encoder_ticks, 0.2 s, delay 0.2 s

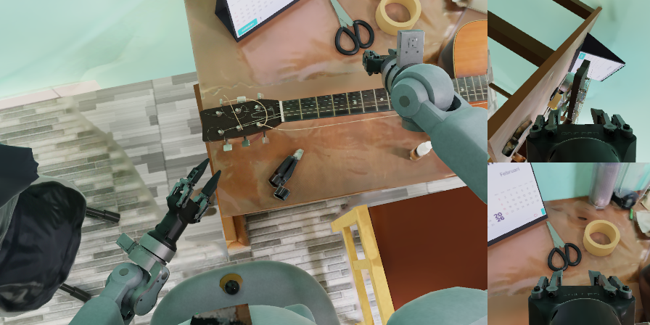R joints -50 29 -10 97 89 -31 39, 524 -412 125, 57 -12 -81, -18 -98 2, 43. L joints 81 -64 10 -77 -128 22 30, 364 -19 78, 70 -71 -5, 41 34 85, 50. Camera 133 -38 1245, 19 -4 -98, -21 -98 0
1479,2376,1936,3157,3066,1695,2495,43,2964,1325,2165,1166,593,2297,2387,50

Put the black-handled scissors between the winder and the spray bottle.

1595,2429,1838,3018,2981,1660,2352,42,2964,1325,2165,1166,593,2297,2387,51
